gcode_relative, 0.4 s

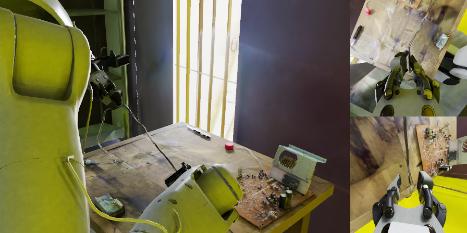R 364 -204 44, 53 47 -71, 84 -17 52, 43. L 317 231 203, 35 -57 -75, -85 -53 0, 4. Camera -90 -696 553, 52 77 -36, 83 -56 0

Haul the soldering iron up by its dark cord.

T1 G91 G1 X3.5 Y3.1 Z-2.9 A-0.5 B-0.5 C-0.1 S0.0
T2 G91 G1 X0.0 Y0.0 Z0.0 A0.0 B0.0 C0.0 S0.0
